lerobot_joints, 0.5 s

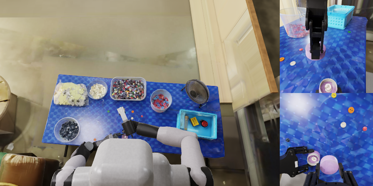R joints 32 12 -84 -80 105 35 -68, 271 33 114, 10 2 -99, 36 -93 1, 42. L joints -2 18 41 -29 -1 -46 -33, 229 81 17, 29 -82 -48, -94 -34 0, 42. Camera 58 -22 1419, 34 -2 -94, -2 -100 1
{"right_j1.pos": 32.0, "right_j2.pos": 12.3, "right_j3.pos": -83.5, "right_j4.pos": -80.4, "right_j5.pos": 105.3, "right_j6.pos": 34.8, "right_j7.pos": -68.0, "right_grip.pos": 60, "left_j1.pos": -2.2, "left_j2.pos": 18.1, "left_j3.pos": 41.2, "left_j4.pos": -29.4, "left_j5.pos": -1.2, "left_j6.pos": -46.2, "left_j7.pos": -33.3, "left_grip.pos": 60}

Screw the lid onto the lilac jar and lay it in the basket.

{"right_j1.pos": 22.6, "right_j2.pos": 0.9, "right_j3.pos": -74.6, "right_j4.pos": -66.2, "right_j5.pos": 97.7, "right_j6.pos": 38.4, "right_j7.pos": -67.6, "right_grip.pos": 0, "left_j1.pos": -2.2, "left_j2.pos": 18.1, "left_j3.pos": 41.2, "left_j4.pos": -29.4, "left_j5.pos": -1.2, "left_j6.pos": -46.2, "left_j7.pos": -33.3, "left_grip.pos": 0}
